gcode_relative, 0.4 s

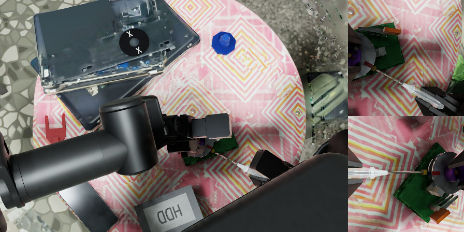R 95 -164 41, 35 23 -91, 57 -82 1, 16. L 236 -65 74, -18 -40 -90, -91 41 0, 33. Camera 153 42 910, 19 -9 -98, -44 -90 0

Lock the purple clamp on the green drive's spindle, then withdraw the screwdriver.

T1 G91 G1 X0.0 Y0.0 Z0.0 A0.0 B0.0 C0.0 S11.8
T2 G91 G1 X0.3 Y0.1 Z-0.5 A-0.2 B0.0 C0.1 S47.9
